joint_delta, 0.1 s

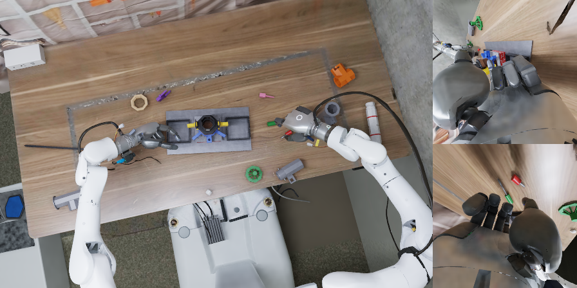R joints -43 -76 -32 -98 -26 27 13, 501 -276 72, 3 13 -99, -95 -31 -7, 32, tips -50 -138 239, -48 -180 239, -11 -127 172, 11 -127 167, 23 -134 139. L joints 19 41 41 -67 -22 4 -58, 524 115 124, -63 -69 -36, 66 -25 -71, 36, tips -74 142 220, -73 189 222, -32 148 127, -13 151 125, 2 166 111. Camera 290 20 1384, 16 -3 -99, -21 -98 0

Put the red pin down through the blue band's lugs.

R496503520490464501533502t500500500i500501500 L500500500500500500500502t500501500i500500500r500500500
